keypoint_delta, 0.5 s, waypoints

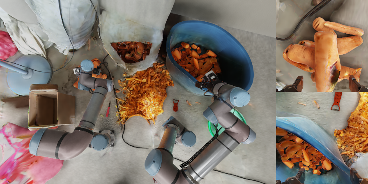R 438 797 247, 0 86 50, -100 2 -4, 88. L -402 1035 408, -33 92 23, -28 14 -95, 88. Camera 1234, 2 98 22, 100 -2 0

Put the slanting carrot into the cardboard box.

R465512500 L503583490507507520504488517
